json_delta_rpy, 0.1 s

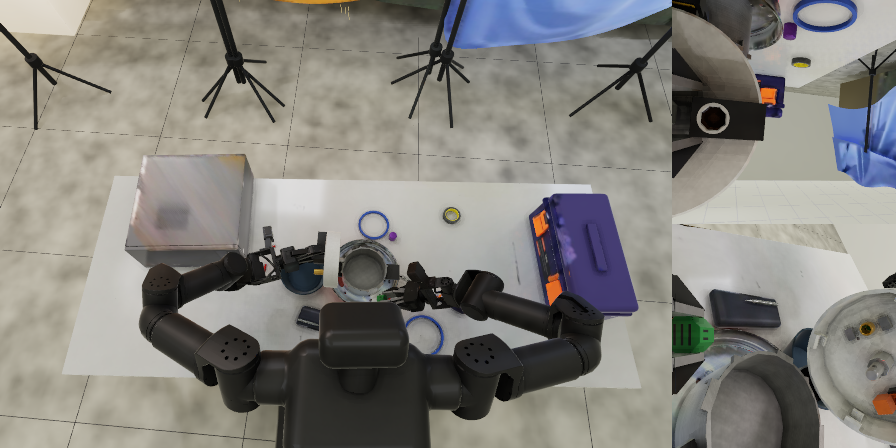R 249 -114 146, 0 82 -57, 90 -25 -36, 28. L 381 100 202, 30 -95 -4, 8 -2 100, 34. Camera -19 35 1404, 38 1 -92, 3 -100 0

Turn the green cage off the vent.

{"right": {"position": {"x": -1.1, "y": -7.6, "z": -6.0}, "rotation": {"roll": -4.0, "pitch": -0.2, "yaw": 0.4}, "grip": 0.00}, "left": {"grip": 0.00}}
